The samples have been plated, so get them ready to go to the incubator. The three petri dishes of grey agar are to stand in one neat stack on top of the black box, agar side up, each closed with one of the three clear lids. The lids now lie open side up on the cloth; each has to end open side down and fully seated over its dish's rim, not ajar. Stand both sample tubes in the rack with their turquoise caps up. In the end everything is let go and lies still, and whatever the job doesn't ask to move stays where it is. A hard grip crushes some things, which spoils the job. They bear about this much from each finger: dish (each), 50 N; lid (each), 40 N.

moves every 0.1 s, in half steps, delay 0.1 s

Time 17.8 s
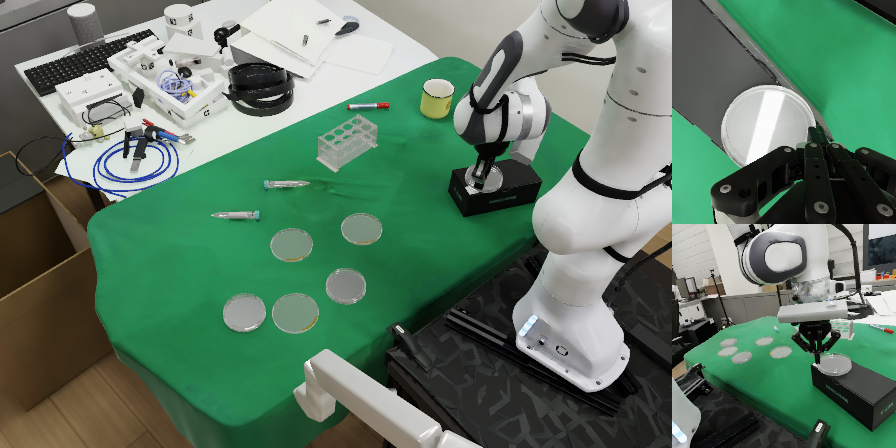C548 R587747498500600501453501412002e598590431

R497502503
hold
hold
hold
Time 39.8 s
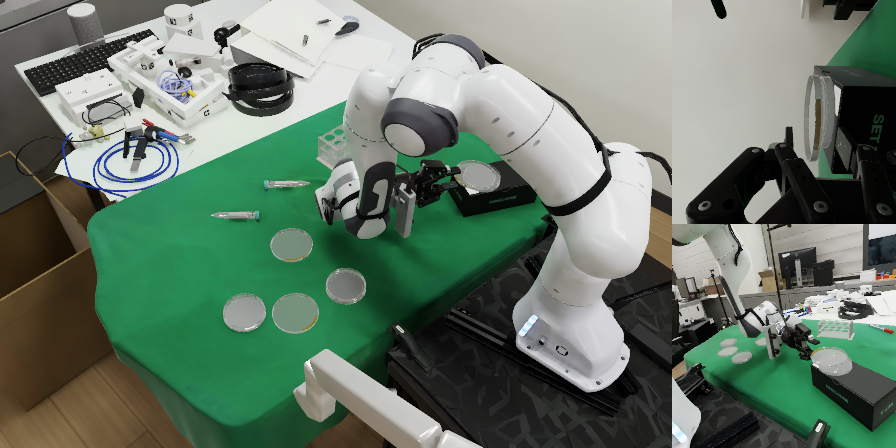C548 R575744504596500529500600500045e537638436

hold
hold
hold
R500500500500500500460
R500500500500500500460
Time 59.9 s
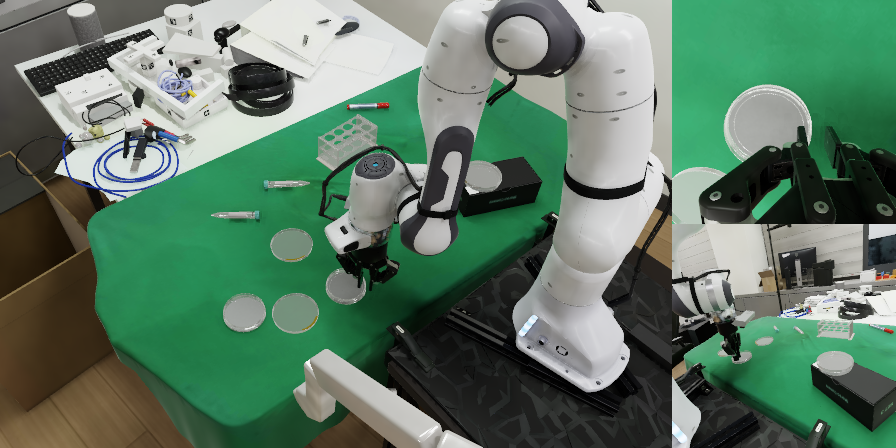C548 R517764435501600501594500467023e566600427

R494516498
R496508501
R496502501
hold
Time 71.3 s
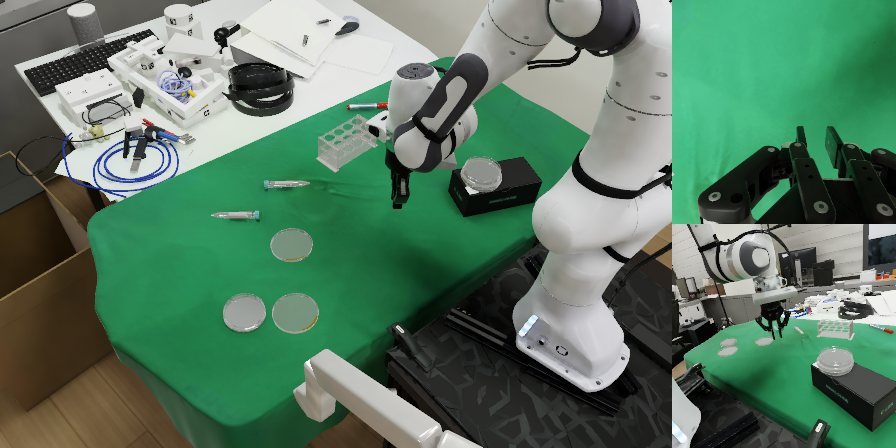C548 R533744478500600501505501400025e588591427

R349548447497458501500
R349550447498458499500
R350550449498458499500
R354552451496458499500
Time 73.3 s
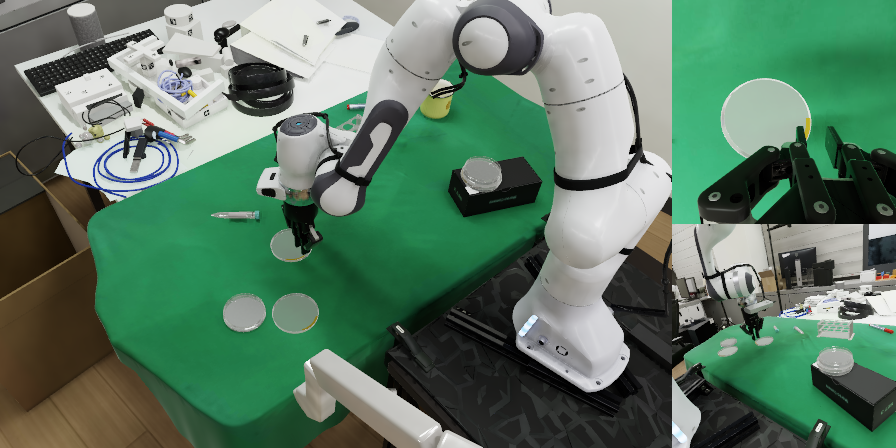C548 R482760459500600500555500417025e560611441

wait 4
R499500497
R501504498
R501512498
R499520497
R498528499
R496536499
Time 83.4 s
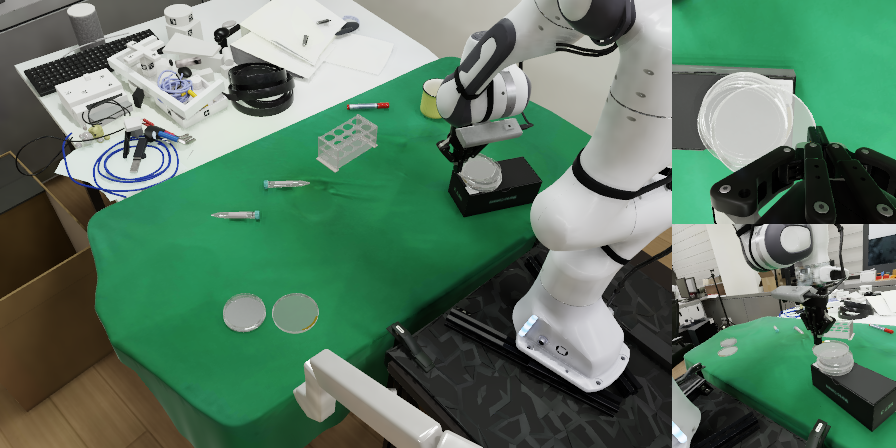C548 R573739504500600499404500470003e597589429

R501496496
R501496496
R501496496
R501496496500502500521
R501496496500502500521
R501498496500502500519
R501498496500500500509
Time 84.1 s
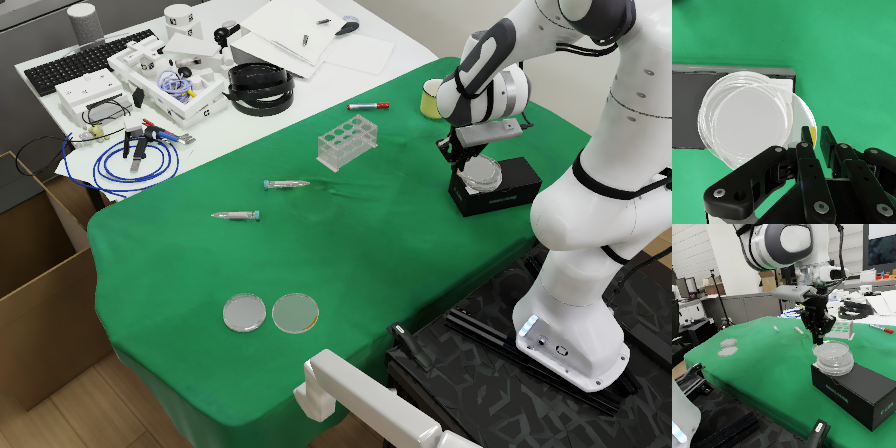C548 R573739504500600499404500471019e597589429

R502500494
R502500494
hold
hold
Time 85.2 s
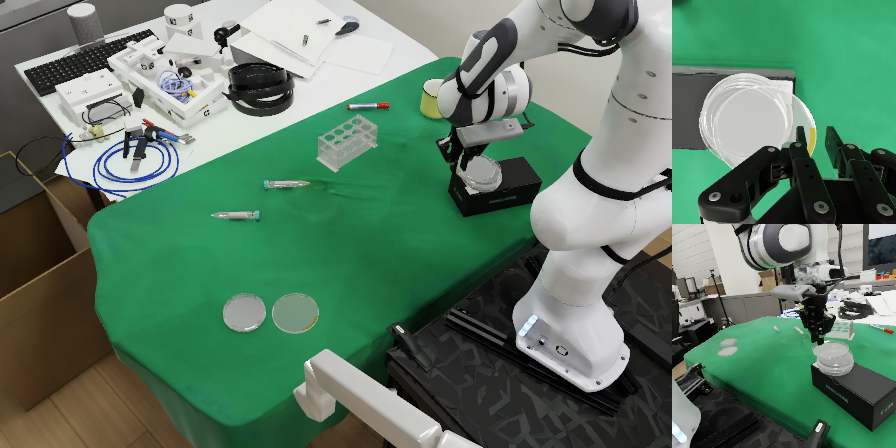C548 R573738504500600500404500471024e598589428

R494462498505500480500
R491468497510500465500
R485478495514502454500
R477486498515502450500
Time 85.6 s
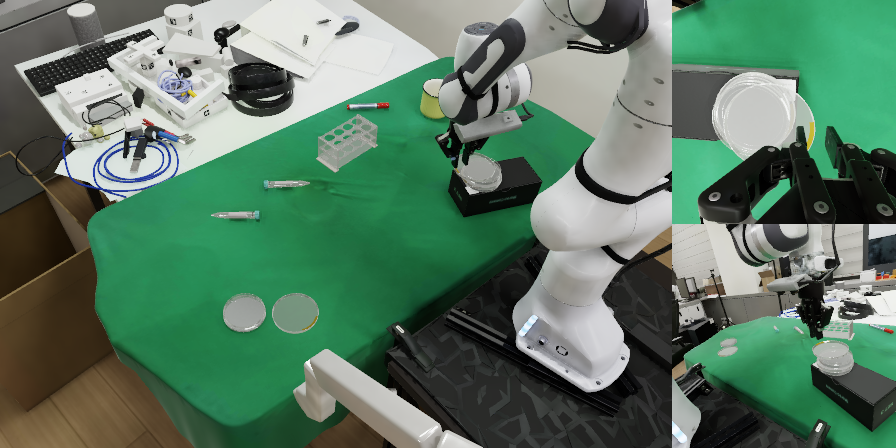C548 R573733502512599503405512470024e598587423

R477492505518504449500
R479496512519504447500
R479504516521504446507
R476510519521502446507
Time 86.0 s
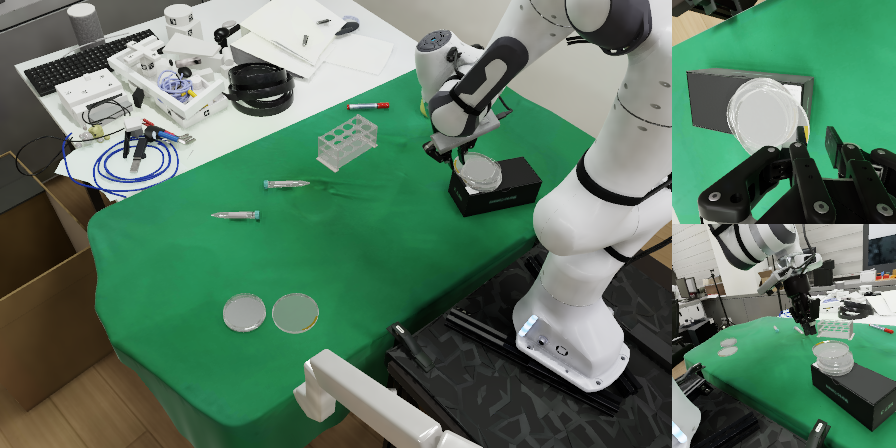C548 R571731500537593510412538472024e594588423

R473516522521502446511
R472520524521502446506
R474524527521500446507
R473526529521500446500
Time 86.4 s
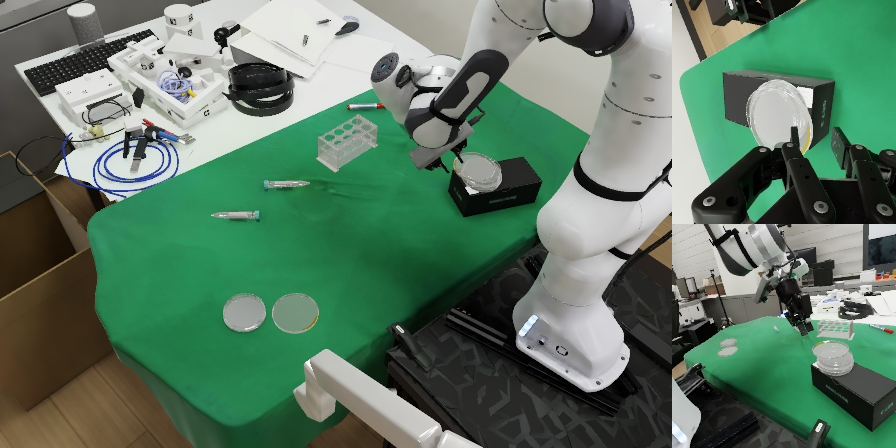C548 R569731498559579516425561476036e586592428

R475530529522500444506
R475532529524500445500
R476534532524498445506
R478536533524496445500
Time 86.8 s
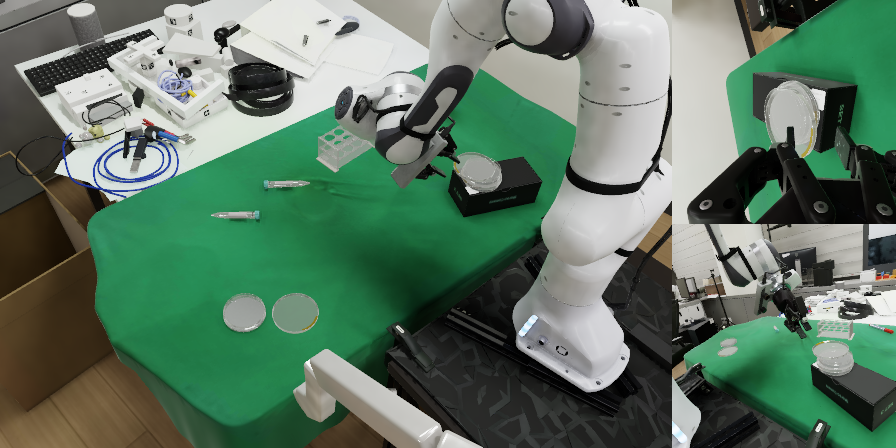C548 R567732498578559520444581481042e574600436

R486536535526496445500
R491536537526496445500
R497534537526496443500
R501530539526496443500
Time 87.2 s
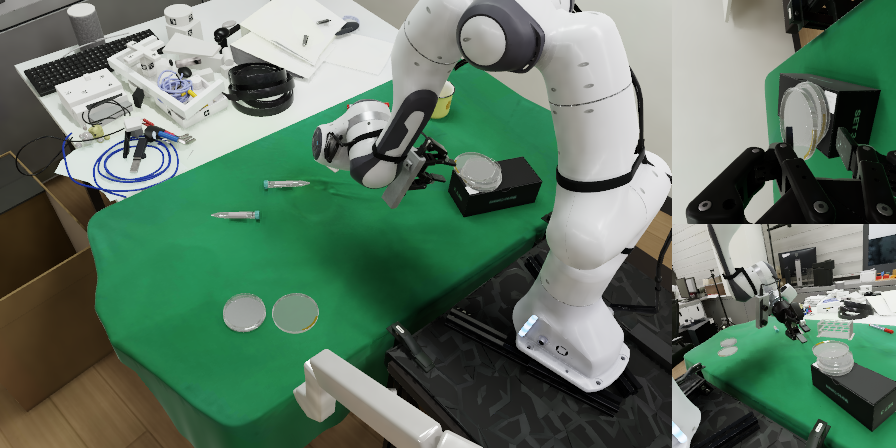C548 R568735498591535524467593486045e561612442

R503528539528494444500
R503526539527492446500
R505522540523492459500
R506520538518492472500
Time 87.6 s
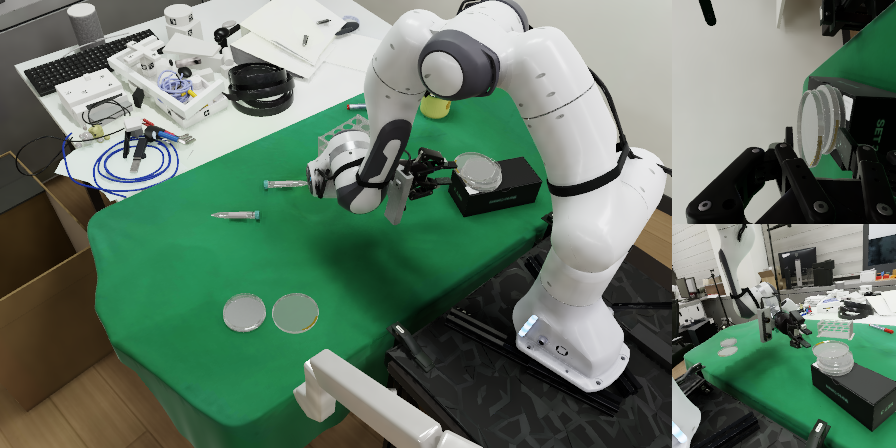C548 R571737499596510525492599493045e551625446

R506514538517492483500
R506508536515492488500
R501504532513492492500
R500504530513490494500
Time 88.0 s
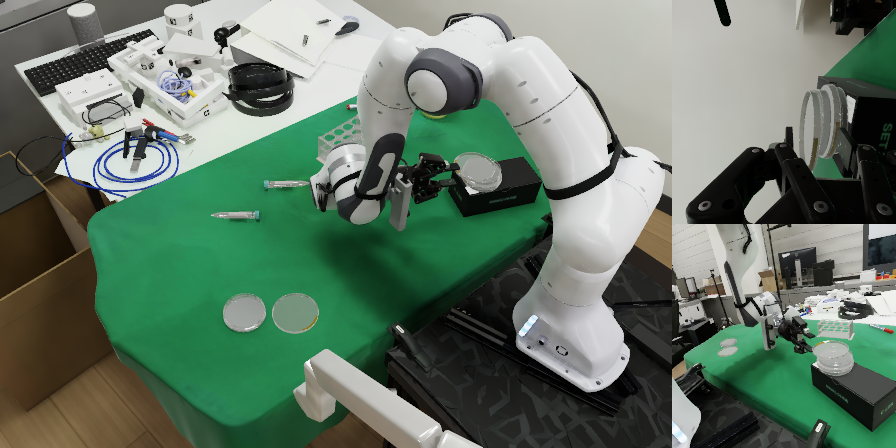C548 R573739501597504525497600495045e548631447

R503506529513490494500
R503508529512490496500
R501508526512490496500
R500508525510490495500
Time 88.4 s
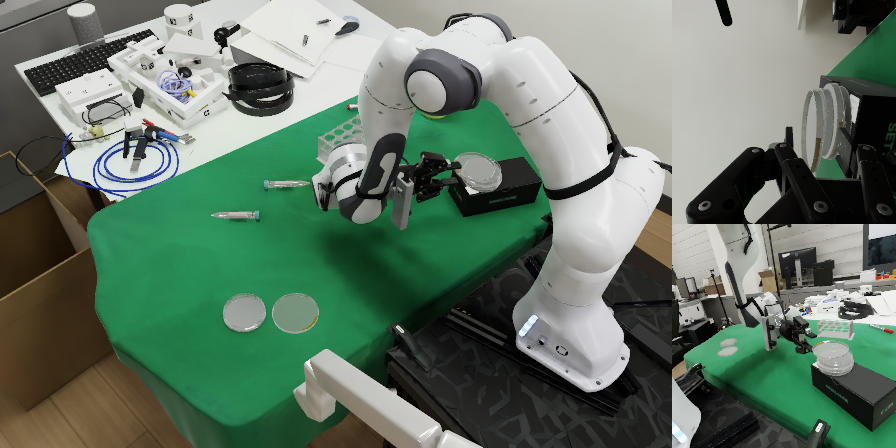C548 R574739502597503524498600495045e548631447

R498508523510490495500
R496508522510490495500
R496508522510490495500
R496508518510492497500
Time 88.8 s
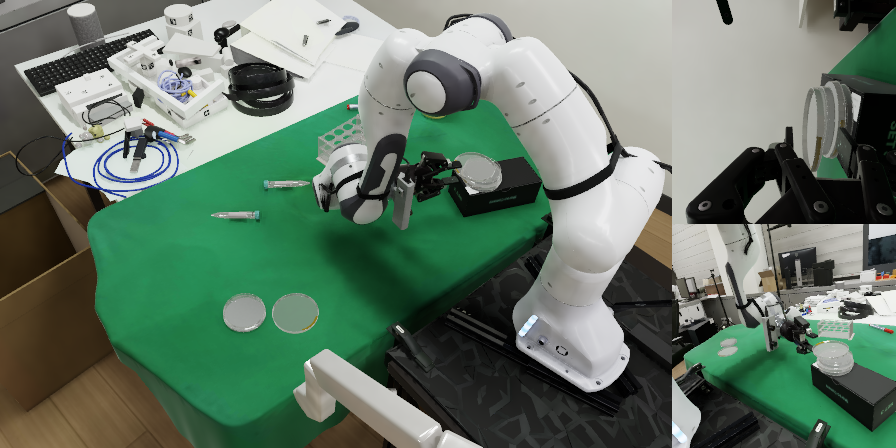C548 R575739503596502526499600497045e548632447

R495506513507494498500
R495504509
R494500504
R497500501
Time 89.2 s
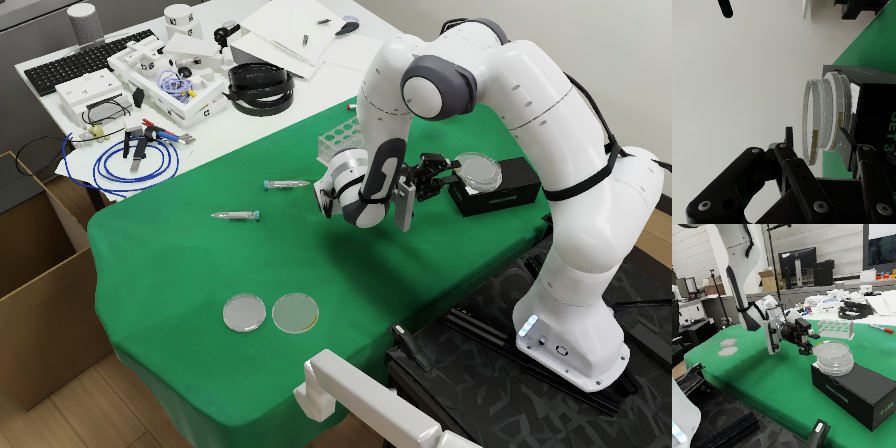C548 R574740504596500529500600500045e547633447

R500498500
hold
hold
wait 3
R501500498498500499460
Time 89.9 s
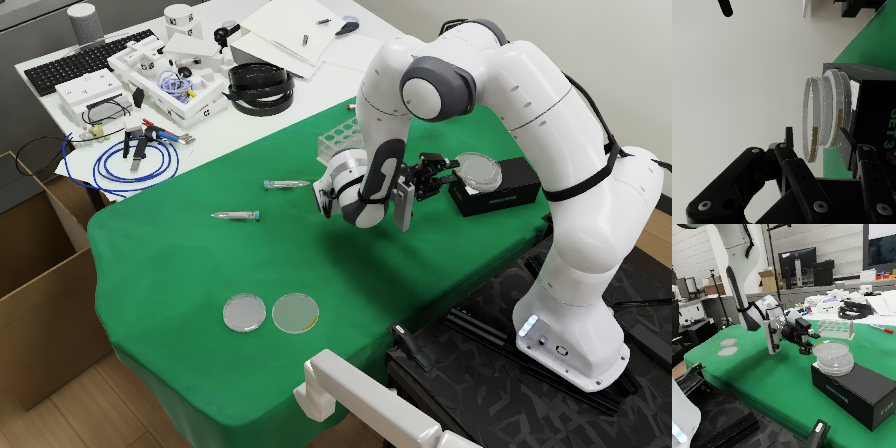C548 R574740505596500529500600501045e547634447

R501500498498500499460
R501500498498500499460
R501500498498500499469
R501500498498500499479
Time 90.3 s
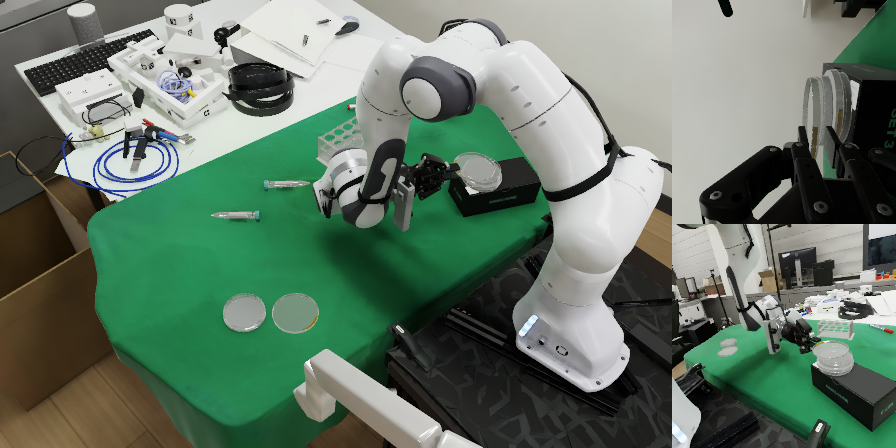C548 R574740505596500529500600501012e547634447

R501500498498500499489
R501500498498500499493
R501500498498500499493
R501500498498500499493
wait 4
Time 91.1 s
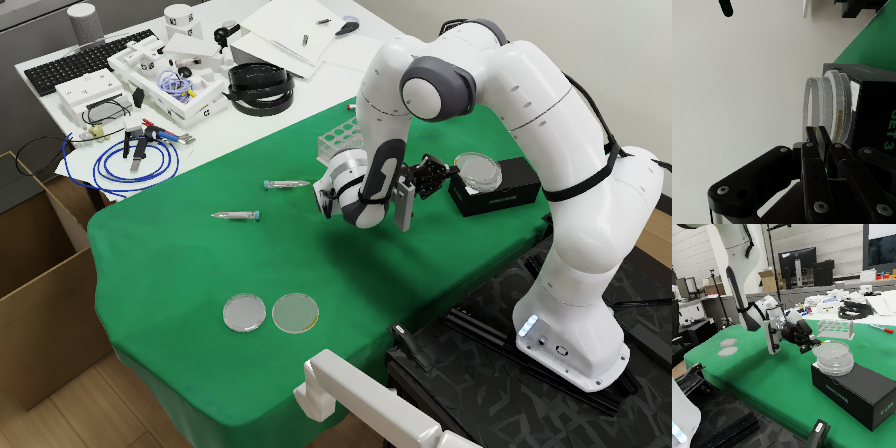C548 R574740505596500529500600500007e547634447

R500490500
R500480500
R500454500
R500428500
R500414500488500498493
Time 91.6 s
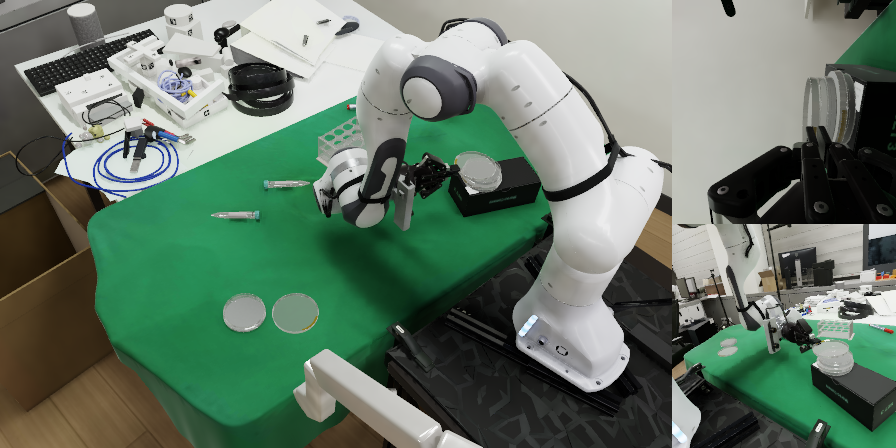C548 R574737505596499529501600500007e547631446

R501410498476500496493
R501426498445500487493
R503446497421500478493
R505468498398498471493
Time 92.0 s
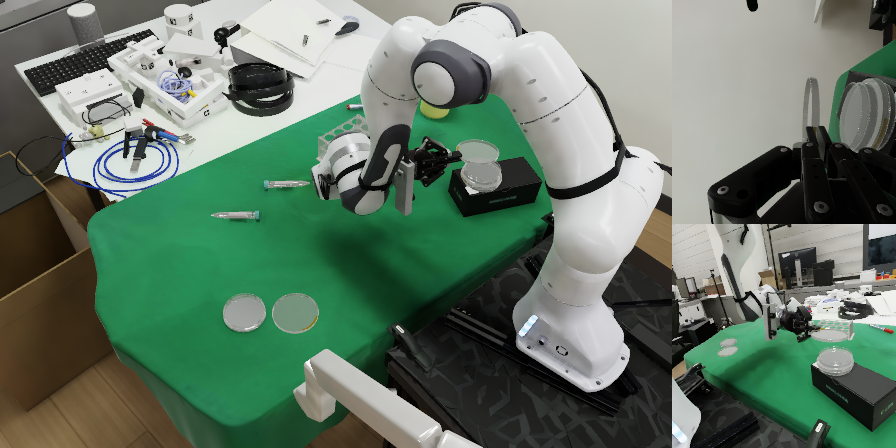C548 R573727505596499528506598482007e550625445

R506482500383498465493
R508490503373498462493
R505492504370500461493
R505492504369500462493
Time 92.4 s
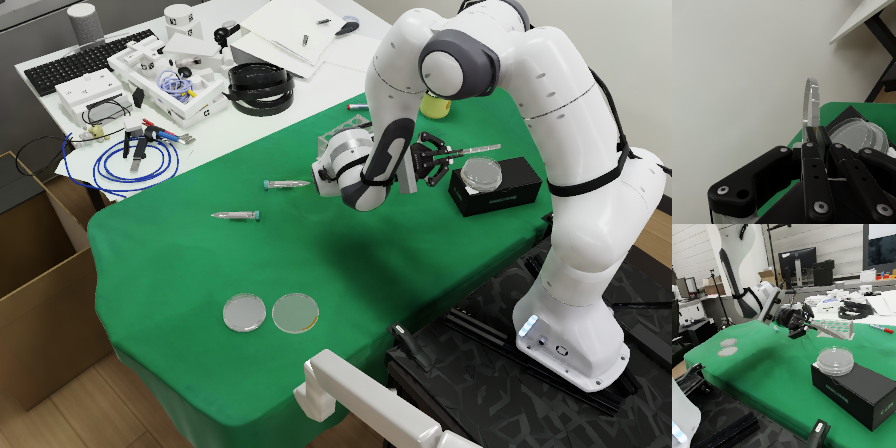C548 R574725504596499529522568430007e553623445

R502492505369500462493
R502492505369500462493
R502492507368500460493
R500492506368500460493
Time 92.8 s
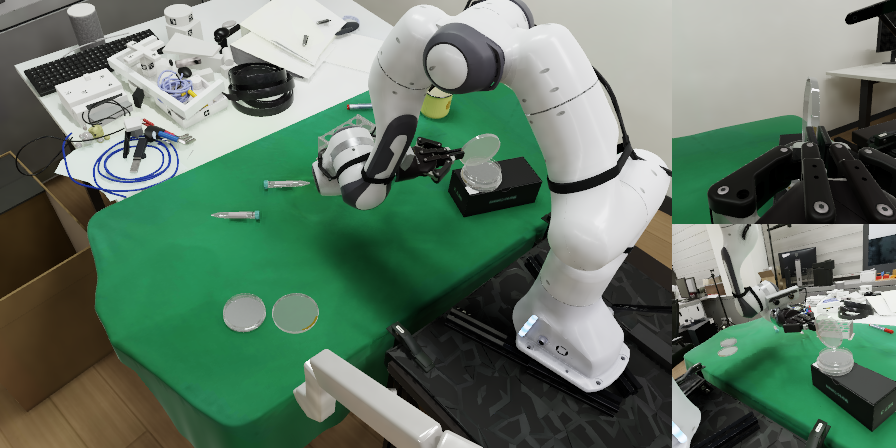C548 R574725504596500529529502404007e555622448

R499492508368500460493
R499496508370500461493
R499496508370500461493
R499498508370500461493
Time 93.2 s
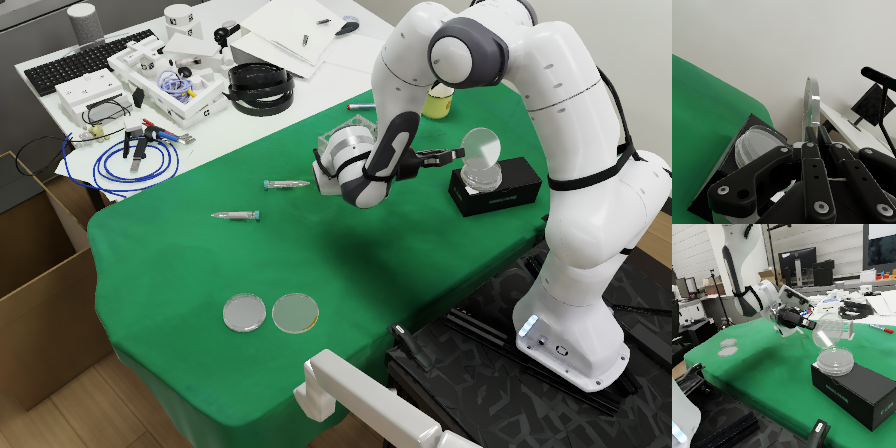C548 R574724504596500529522435427007e557622450

R499500508368500460493
R499502508389500467493
R500504506410500473493
R500504506445500483493
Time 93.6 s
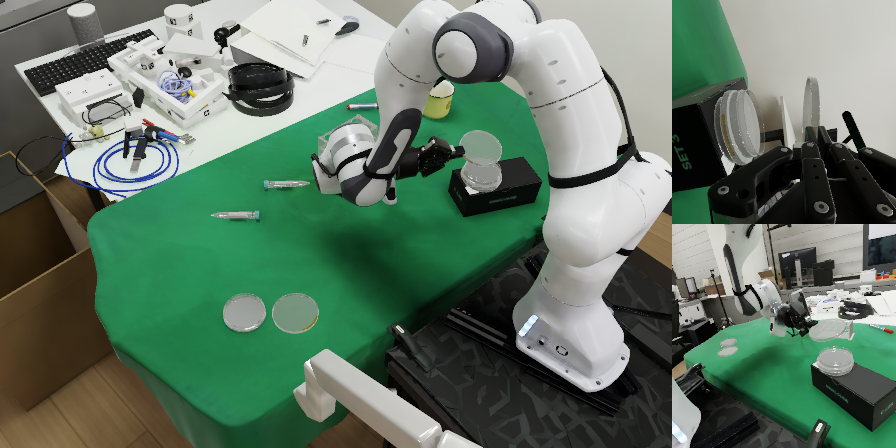C548 R574724504596501529506402482007e558622452

R500504506470500489493
R500504506487500493493
R500504506495500496493
R498504506
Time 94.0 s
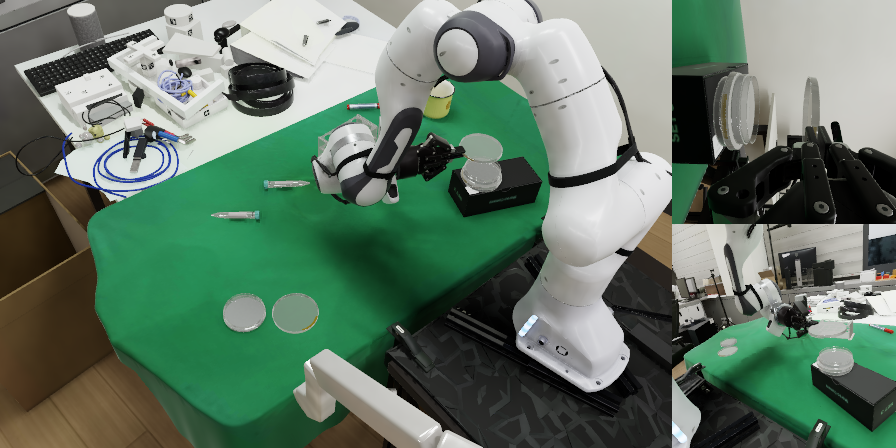C548 R574724504596501529501400500007e559622452

R497504508
R498504506
R498502506
R499502504
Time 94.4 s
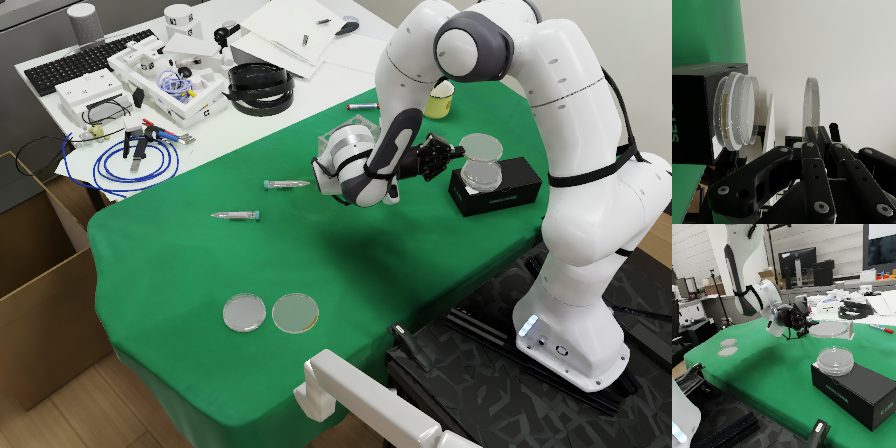C548 R574724504596500530500400500007e559623453

hold
hold
hold
hold
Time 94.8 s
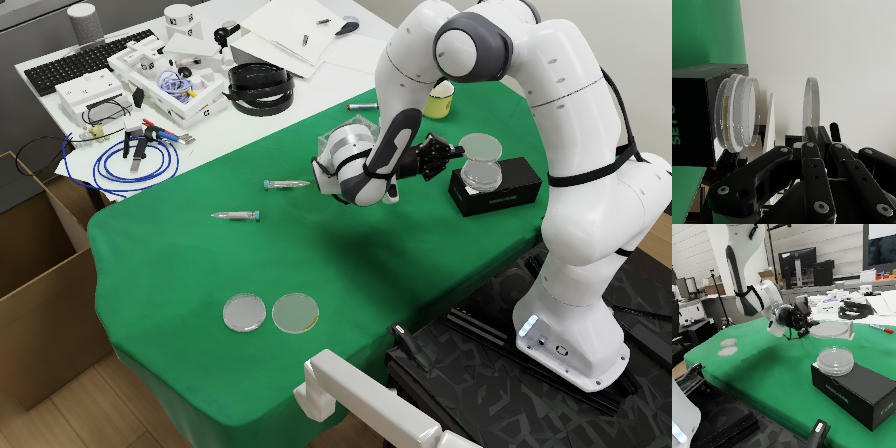C548 R574724505596500529500400500007e559623453

hold
R506504502498500506493
R511510504497500509493
R525524507494500523493
R535534510491500533493
R537528509491498533493
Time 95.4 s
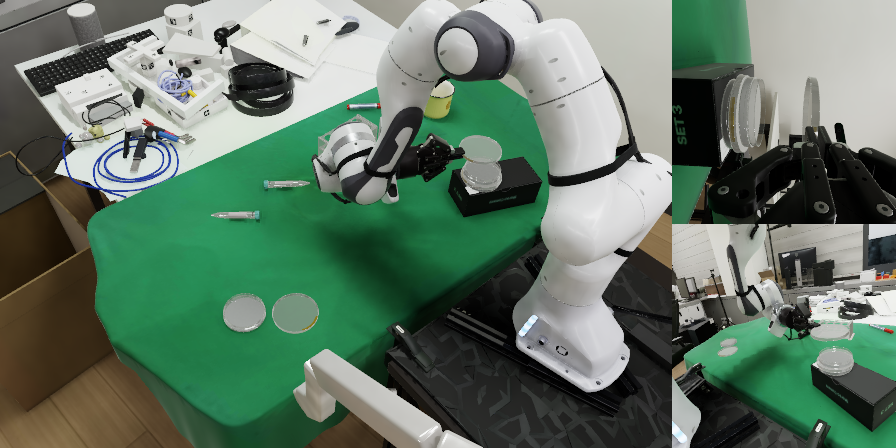C548 R575727506596504528504400502007e561623454

R536520506492498529493
R529518502493496525493
R522518497495494521493
R517516495496494518493
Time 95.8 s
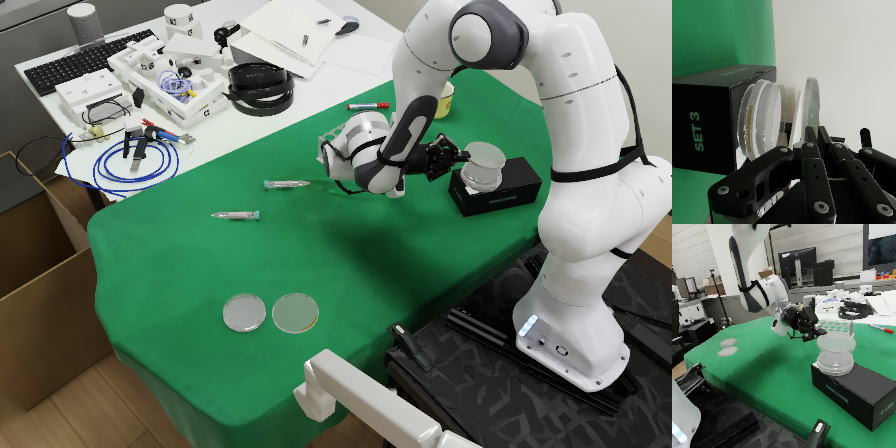C548 R579731508595517527516401505007e566619455

R511516493497496514493
R507516492499496510493
R505518493499496508493
R505514493499496508493
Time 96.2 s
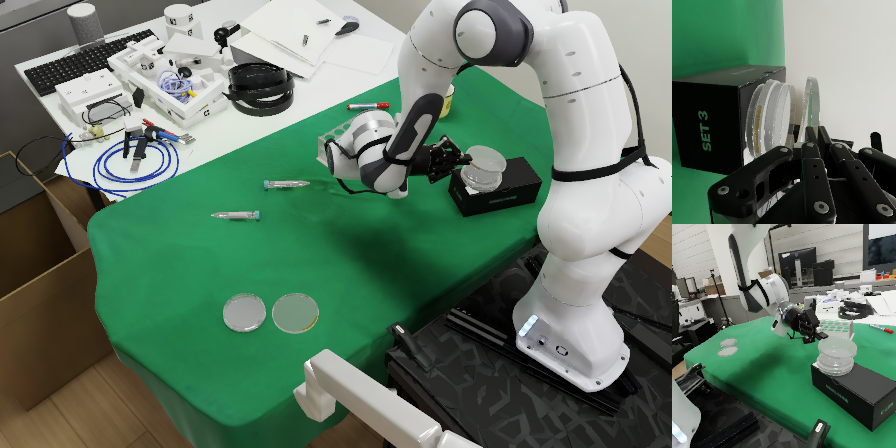C548 R580733508594520527519402507007e567618455

R504516495499498508493
R504516495500498506493
R504514495500498506493
R504514495500498506493
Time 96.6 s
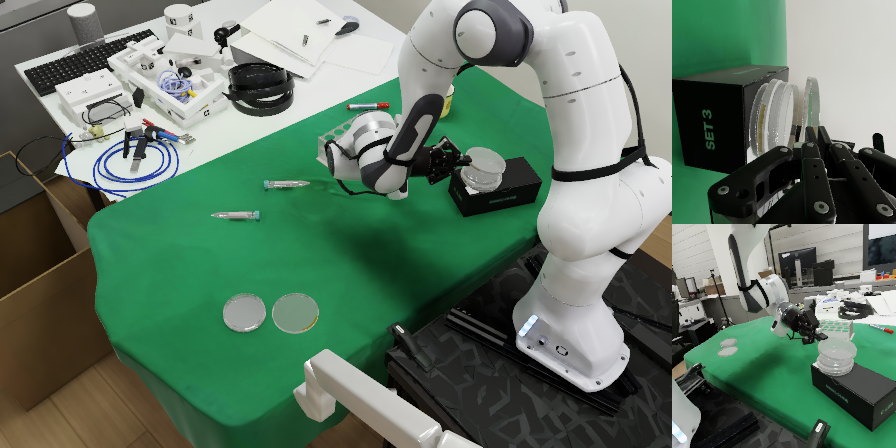C548 R580734507594521527520402507007e567618455

R504514495500498506493
R504512495500498506493
R504512495502498507493
R506508496
R507502498
R506498500
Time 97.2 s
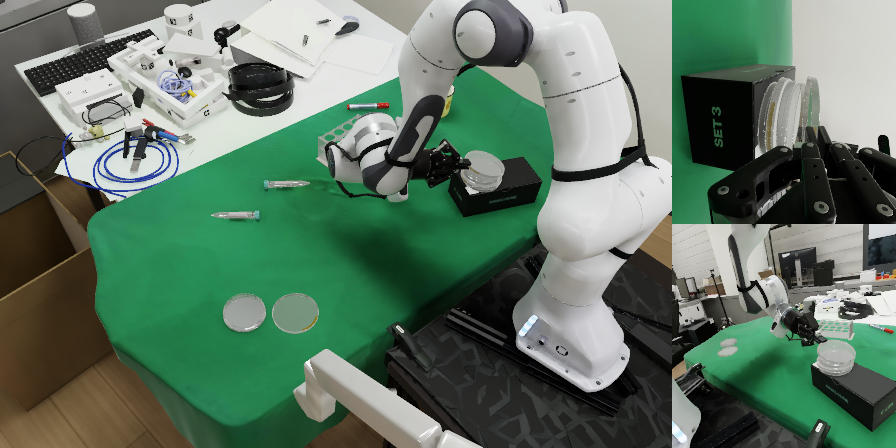C548 R580736507593523528522403508007e567618455

R504494501
R502492501
R500494500
R498496499
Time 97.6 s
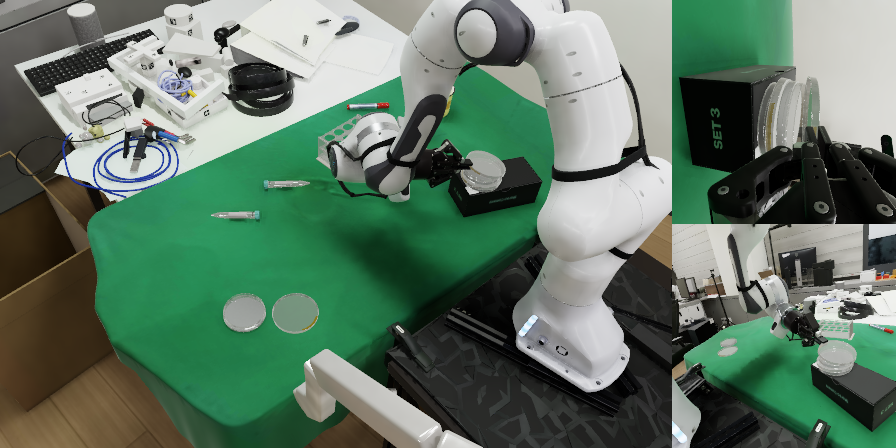C548 R581736507593524528523403507007e568617455

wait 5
R496502499
R494504498
R491504497499500497493
R489508496500500494493
R489510496501500492493
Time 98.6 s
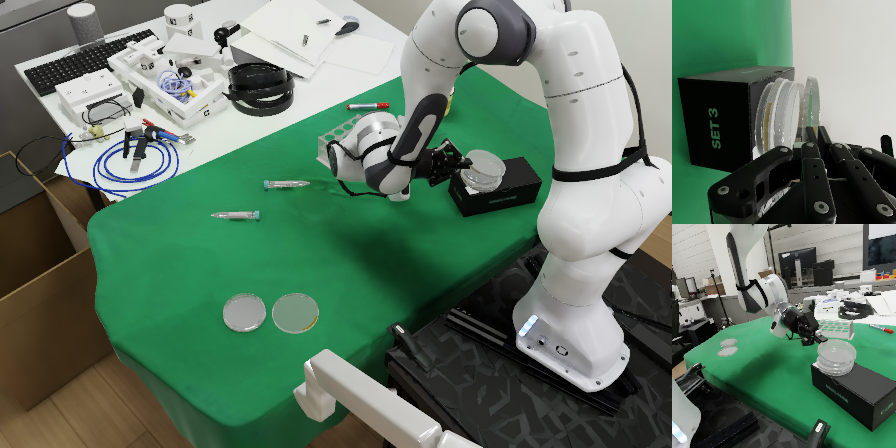C548 R581736507593524529523403507007e568617454

R490514499503502486493
R491516501504502482493
R492516504505504479493
R492518506506504477493
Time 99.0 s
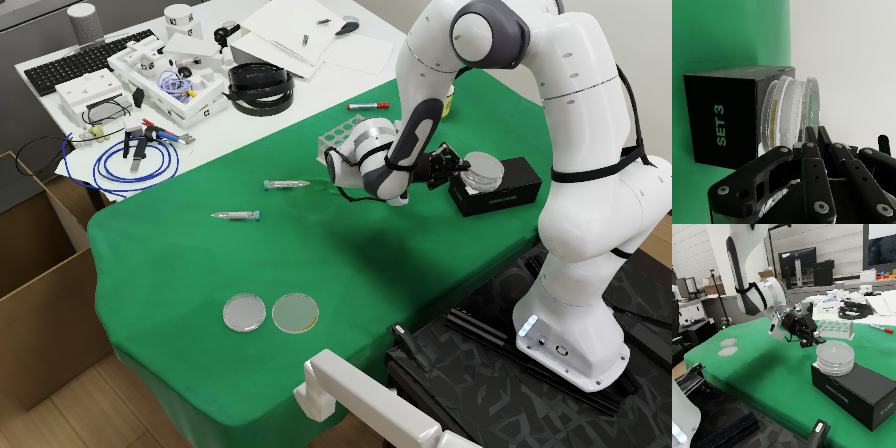C548 R580737506593521530520402507007e565619455

R492516506505504479493
R492514506506502483493
R492508506505502487493
R492506506503502491493
